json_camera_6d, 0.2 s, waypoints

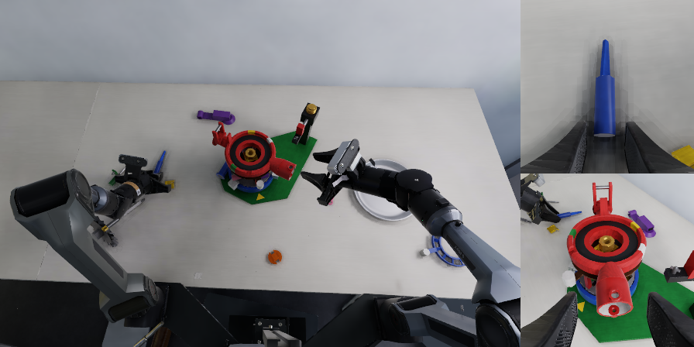R 121 -17 712, -73 -22 64, 54 -77 35, 51. L -326 4 945, 17 -32 93, 98 19 -11, 27. Camera 871, 0 -42 -91
{"right": {"position": [0.121, -0.017, 0.712], "rotation": [-0.417, -0.604, -0.679, 0.537, -0.766, 0.352], "gripper": 0.051}, "left": {"position": [-0.326, 0.004, 0.945], "rotation": [0.146, -0.927, -0.346, 0.975, 0.193, -0.106], "gripper": 0.027}}

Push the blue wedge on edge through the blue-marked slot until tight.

{"right": {"position": [0.121, -0.017, 0.712], "rotation": [-0.417, -0.604, -0.679, 0.537, -0.766, 0.352], "gripper": 0.051}, "left": {"position": [-0.327, 0.001, 0.945], "rotation": [0.140, -0.925, -0.353, 0.977, 0.187, -0.103], "gripper": 0.027}}
